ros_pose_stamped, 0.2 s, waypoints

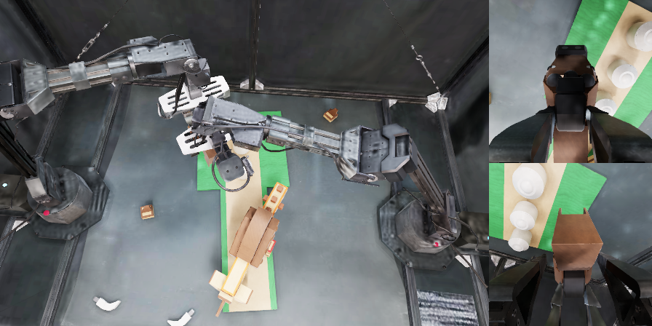R 131 90 170, 25 13 -96, -51 86 -2, 61. L 169 114 190, 0 0 -100, 50 -86 0, 27. Camera -260 -17 867, 44 2 -90, 8 -100 1
right_pose: {position: {x: 0.1309, y: 0.0895, z: 0.1704}, orientation: {x: -0.260, y: 0.955, z: 0.030, w: 0.139}}
right_gripper: {position: 0.0612}
left_pose: {position: {x: 0.1688, y: 0.1142, z: 0.1900}, orientation: {x: -0.965, y: -0.261, z: 0.001, w: 0.002}}
left_gripper: {position: 0.0274}

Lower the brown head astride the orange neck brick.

right_pose: {position: {x: 0.1297, y: 0.0894, z: 0.1696}, orientation: {x: -0.260, y: 0.955, z: 0.033, w: 0.137}}
right_gripper: {position: 0.0210}
left_pose: {position: {x: 0.1688, y: 0.1143, z: 0.1900}, orientation: {x: -0.965, y: -0.261, z: 0.002, w: 0.001}}
left_gripper: {position: 0.0000}
